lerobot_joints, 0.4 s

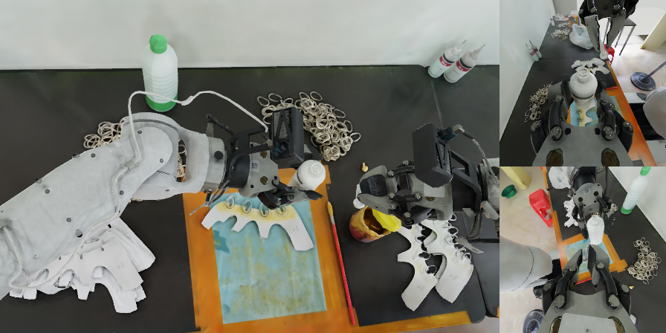R joints 20 -17 -22 -127 4 -23 26, 318 -63 309, 10 86 -50, 95 -23 -20, 10. L joints 32 -40 -18 -102 37 -41 1, 354 -5 264, -3 -97 -23, -100 3 1, 42. Camera 149 193 885, 33 -16 -93, -4 -99 15
{"right_j1.pos": 20.4, "right_j2.pos": -17.0, "right_j3.pos": -22.3, "right_j4.pos": -127.5, "right_j5.pos": 3.8, "right_j6.pos": -22.8, "right_j7.pos": 26.3, "right_grip.pos": 8, "left_j1.pos": 31.5, "left_j2.pos": -40.1, "left_j3.pos": -17.6, "left_j4.pos": -101.9, "left_j5.pos": 36.7, "left_j6.pos": -41.4, "left_j7.pos": 0.6, "left_grip.pos": 35}

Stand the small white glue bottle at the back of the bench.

{"right_j1.pos": 16.9, "right_j2.pos": -20.2, "right_j3.pos": -19.8, "right_j4.pos": -119.8, "right_j5.pos": -6.2, "right_j6.pos": -34.9, "right_j7.pos": 8.3, "right_grip.pos": 0, "left_j1.pos": 31.5, "left_j2.pos": -40.1, "left_j3.pos": -17.6, "left_j4.pos": -101.9, "left_j5.pos": 36.7, "left_j6.pos": -41.4, "left_j7.pos": 0.6, "left_grip.pos": 18}
